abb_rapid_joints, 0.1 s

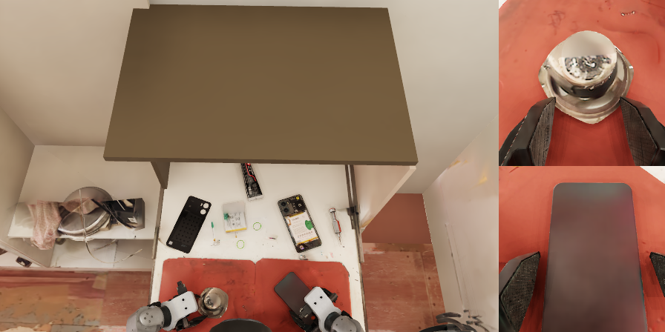R joints 17 -27 -9 -40 0 45 51, 199 -149 22, 54 51 -67, 68 -73 -1, 82. L joints 13 41 4 -36 -2 32 -62, 180 114 25, 30 -68 -67, -91 -40 0, 47. Camera 19 -3 1126, 46 0 -89, 1 -100 1
T_ROB_R: MoveAbsJ [16.5,-27.5,-8.6,-40.2,0.2,45.0,50.8], vmax, fine, tool0;
T_ROB_R: g_MoveTo 82.2;
T_ROB_L: MoveAbsJ [13.2,41.2,3.8,-36.5,-1.8,32.2,-62.4], vmax, fine, tool0;
T_ROB_L: g_MoveTo 46.8;

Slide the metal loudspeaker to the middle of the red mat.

T_ROB_R: MoveAbsJ [16.5,-27.5,-8.6,-40.2,0.1,44.9,50.7], vmax, fine, tool0;
T_ROB_L: MoveAbsJ [14.4,42.0,4.6,-36.4,-2.4,31.5,-62.2], vmax, fine, tool0;
T_ROB_L: g_MoveTo 46.3;
